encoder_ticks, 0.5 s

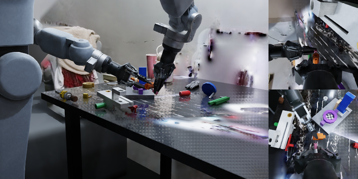R joints 20 42 -87 81 32 -9 -54, 470 -215 57, -6 36 -93, 99 14 -1, 11. L joints 32 -63 53 -96 57 22 17, 464 -174 71, 59 -69 -42, -10 45 -89, 23. Camera -278 -1018 304, 61 76 -22, 78 -62 0
2272,2530,1052,2971,2411,1950,1436,11,2411,1332,2650,956,2700,2296,2241,23

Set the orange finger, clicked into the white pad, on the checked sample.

2266,2524,1047,2953,2405,1970,1433,0,2412,1332,2650,957,2700,2296,2241,0
